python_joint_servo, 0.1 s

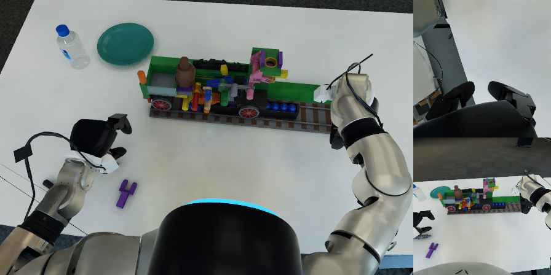R joints -73 -46 78 37 -19 33 76, 309 -236 107, -70 7 -71, 68 -20 -70, 21, tips -15 65 132, -15 94 129, -51 38 63. L joints 25 62 -3 -24 20 10 17, 263 239 87, 39 -27 -88, 88 -17 45, 32, tips 5 59 127, 6 99 133, 43 37 57. Camera -4 10 699, 44 6 -90, 14 -99 0
right.servo_j([-1.271, -0.801, 1.358, 0.652, -0.324, 0.569, 1.321])
right.gripper.move(0.021)
right.move_thumb(-0.015, 0.065, 0.132)
right.move_index(-0.015, 0.094, 0.129)
right.move_middle(-0.051, 0.038, 0.063)
left.servo_j([0.445, 1.084, -0.051, -0.412, 0.352, 0.173, 0.290])
left.gripper.move(0.032)
left.move_thumb(0.005, 0.059, 0.127)
left.move_index(0.006, 0.099, 0.133)
left.move_middle(0.043, 0.037, 0.057)

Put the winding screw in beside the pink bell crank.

right.gripper.move(0.027)
left.servo_j([0.503, 1.124, 0.034, -0.321, 0.239, 0.101, 0.233])
left.gripper.move(0.039)
left.move_thumb(0.005, 0.060, 0.127)
